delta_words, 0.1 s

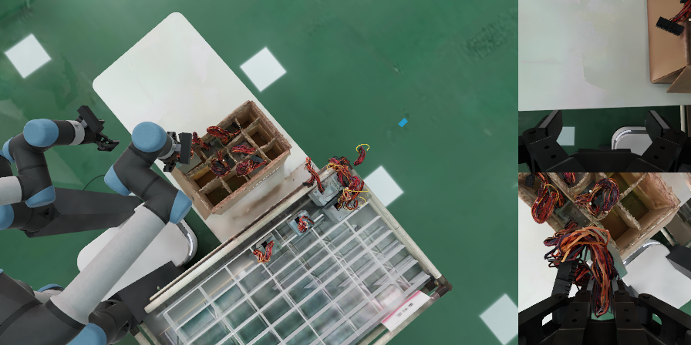R -276 1111 177, -1 100 -1, -7 -1 -100, 13. L -533 1196 274, 27 94 22, 62 1 -79, 85. Camera 1469, 0 99 11, 100 0 0

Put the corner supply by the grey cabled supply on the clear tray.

R right 21 up 47 near 51 tipaway 1 close 13 L right 0
